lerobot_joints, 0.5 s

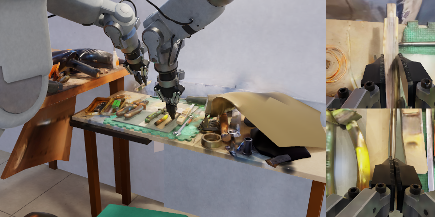R joints 6 60 -74 82 132 -18 53, 527 -100 29, 26 0 -97, 0 -100 0, 5. L joints -4 -70 67 -66 -121 12 -52, 666 92 69, 50 6 -86, 13 -99 0, 13. Camera -412 -573 474, 82 44 -37, 48 -88 0
{"right_j1.pos": 5.9, "right_j2.pos": 59.5, "right_j3.pos": -74.0, "right_j4.pos": 82.3, "right_j5.pos": 131.9, "right_j6.pos": -17.6, "right_j7.pos": 52.8, "right_grip.pos": 5, "left_j1.pos": -4.4, "left_j2.pos": -70.2, "left_j3.pos": 66.8, "left_j4.pos": -66.1, "left_j5.pos": -120.8, "left_j6.pos": 11.9, "left_j7.pos": -52.1, "left_grip.pos": 13}

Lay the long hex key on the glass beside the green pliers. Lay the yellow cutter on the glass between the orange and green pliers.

{"right_j1.pos": 5.5, "right_j2.pos": 60.2, "right_j3.pos": -74.0, "right_j4.pos": 81.5, "right_j5.pos": 131.7, "right_j6.pos": -17.4, "right_j7.pos": 52.6, "right_grip.pos": 20, "left_j1.pos": -1.4, "left_j2.pos": -68.9, "left_j3.pos": 65.6, "left_j4.pos": -76.9, "left_j5.pos": -117.5, "left_j6.pos": 9.5, "left_j7.pos": -58.1, "left_grip.pos": 0}
